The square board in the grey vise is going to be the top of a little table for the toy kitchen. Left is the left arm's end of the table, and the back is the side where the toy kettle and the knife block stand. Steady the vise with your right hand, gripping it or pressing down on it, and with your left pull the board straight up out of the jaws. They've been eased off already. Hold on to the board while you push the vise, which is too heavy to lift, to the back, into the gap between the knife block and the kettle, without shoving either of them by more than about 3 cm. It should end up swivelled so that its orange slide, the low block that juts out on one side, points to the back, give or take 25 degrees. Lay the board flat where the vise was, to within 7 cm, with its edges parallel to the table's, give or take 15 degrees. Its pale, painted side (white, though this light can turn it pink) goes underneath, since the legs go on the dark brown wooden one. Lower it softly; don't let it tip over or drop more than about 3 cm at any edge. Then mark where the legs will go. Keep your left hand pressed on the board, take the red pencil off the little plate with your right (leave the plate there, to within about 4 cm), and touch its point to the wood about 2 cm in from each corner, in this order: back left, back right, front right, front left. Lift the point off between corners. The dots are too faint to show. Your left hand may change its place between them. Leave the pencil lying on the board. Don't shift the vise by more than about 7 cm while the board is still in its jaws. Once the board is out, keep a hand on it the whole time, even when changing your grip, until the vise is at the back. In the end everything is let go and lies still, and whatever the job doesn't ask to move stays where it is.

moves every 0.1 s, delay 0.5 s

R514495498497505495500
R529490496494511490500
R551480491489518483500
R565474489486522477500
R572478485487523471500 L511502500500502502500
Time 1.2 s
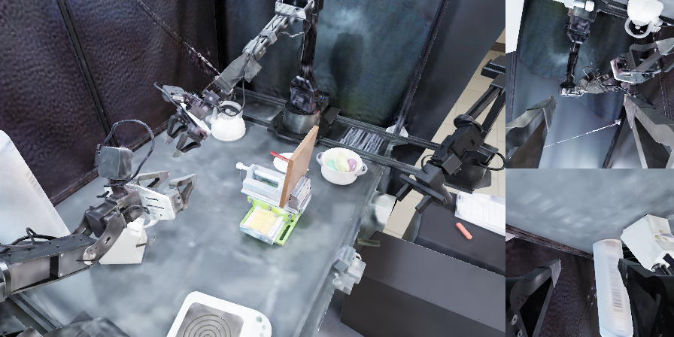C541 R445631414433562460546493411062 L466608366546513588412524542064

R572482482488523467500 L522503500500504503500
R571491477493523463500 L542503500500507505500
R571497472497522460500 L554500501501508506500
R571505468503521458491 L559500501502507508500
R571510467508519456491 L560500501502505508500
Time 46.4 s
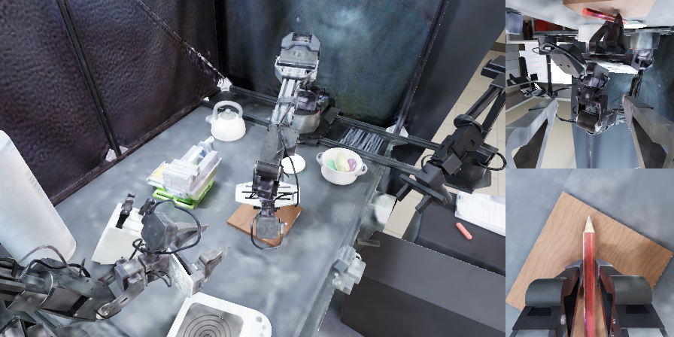C541 R510661389502594535600500494009 L484632346572519567432499573061

R499498496498500500521
R498498496498500501516
R496498497
R495498497
R496498497
R496498497
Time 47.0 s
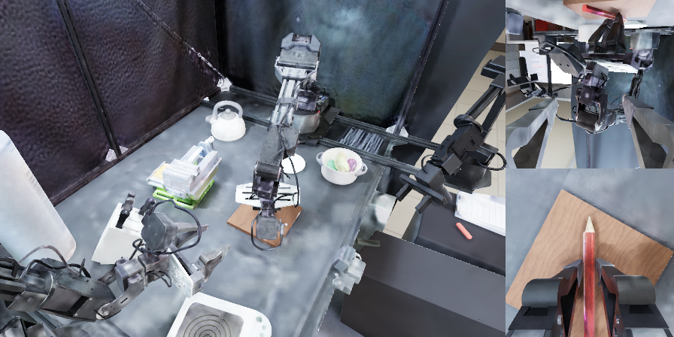C541 R511661389503594535600500494020 L484632345572519567432499573061

R495489497
R496480498
R496465502497500502500
R499451505494500502500
R503443520485500507508
R506444537479500511508
R507446547475499514514
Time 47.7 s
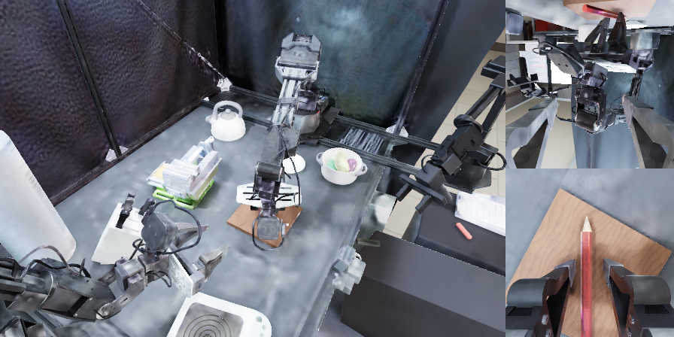C541 R511661389502594535600500494029 L484632345572519567432499573061

R510450553475499514511
R510459545479499512521
R509467536482499510516
R506481519489499506508
R503490507495500503500
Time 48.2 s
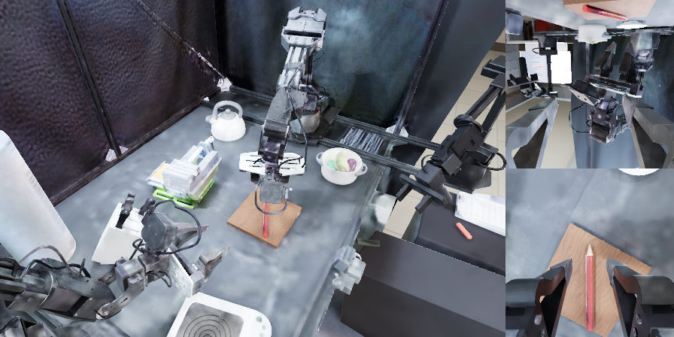C541 R511645399495597522600507493038 L484632345572519567432499573061

R501495499
R501496498
R501496498
R502496497
R501496497
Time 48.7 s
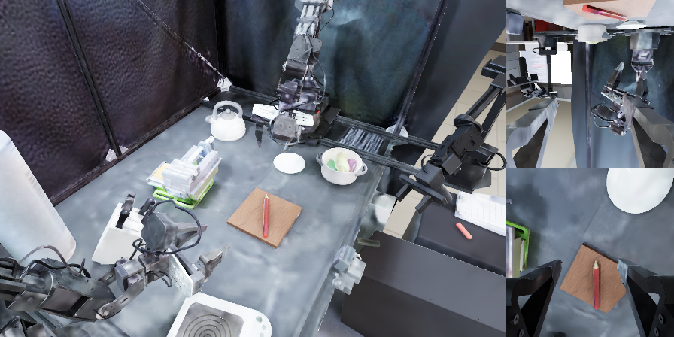C541 R514632416481598498598519490061 L484632345572519567432499573061

R500497498
R499497498
R500498498
hold
R500498498
hold
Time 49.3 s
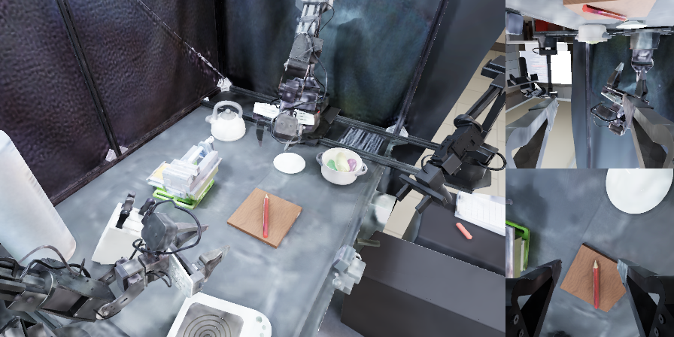C541 R515631416480598497598519490061 L484632345572519567432499573061

hold
hold
hold
hold
hold
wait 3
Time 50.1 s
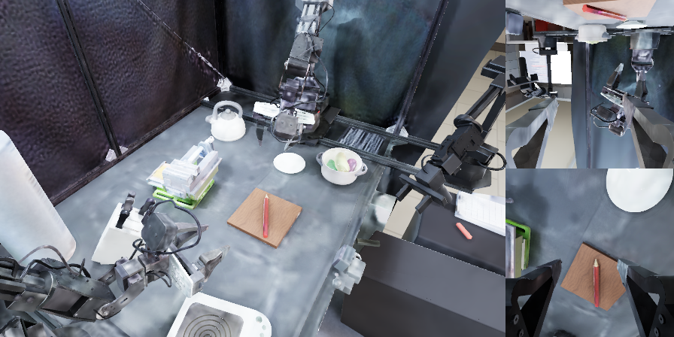C541 R515631416480598497598519490061 L484632345572519567432499573061

hold
hold
hold
hold
hold
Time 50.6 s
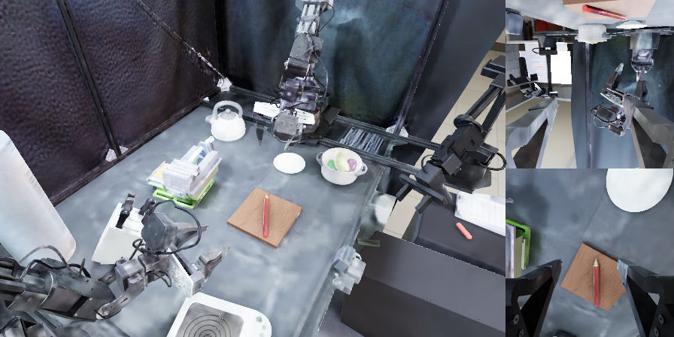C541 R515631416480598497598519490061 L484632346572519567432499573061

hold
hold
hold
hold
hold
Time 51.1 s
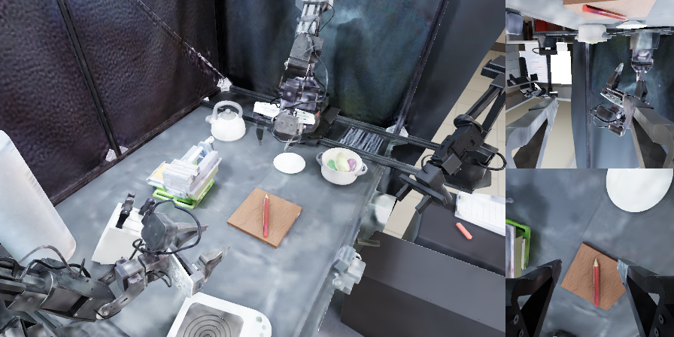C541 R515631416480598497598519490061 L484632346572519567432499573061

done
